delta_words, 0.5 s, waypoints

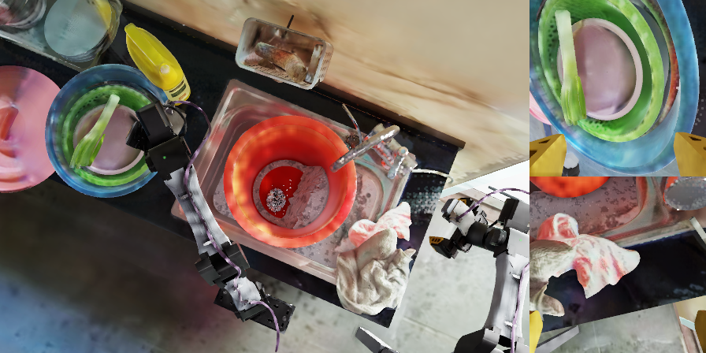R 456 1353 74, -54 78 31, 59 9 80, 93. L -274 1261 262, -43 87 26, 80 49 -33, 66. Camera 1675, 0 99 14, 100 0 0

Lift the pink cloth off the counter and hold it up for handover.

R left 28 down 30 away 9 tipaway 1 ccw 15 tipleft 5 L left 86 down 3 away 30 tipaway 1 tipleft 11 open 1
